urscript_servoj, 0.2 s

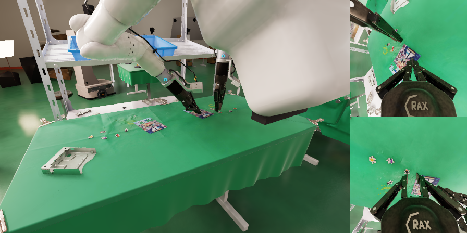R joints 111 -51 -90 84 -93 -81 -72, 348 -252 27, -5 4 -100, -42 90 6, 28. L joints -93 70 83 -74 82 49 7, 356 -130 27, -2 -69 -73, -71 52 -48, 0. Camera -345 385 381, 81 -43 -40, -47 -88 0
servoj([1.9395, -0.8873, -1.5656, 1.4625, -1.6244, -1.4082, -1.2575]) # right
rq_move(182) # right
servoj([-1.6240, 1.2184, 1.4543, -1.2885, 1.4323, 0.8467, 0.1217]) # left
rq_move(255) # left

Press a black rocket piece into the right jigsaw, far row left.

servoj([1.9360, -0.8735, -1.5678, 1.4611, -1.6318, -1.4008, -1.2880]) # right
rq_move(178) # right
servoj([-1.6096, 1.2336, 1.4523, -1.2775, 1.4313, 0.8358, 0.1360]) # left
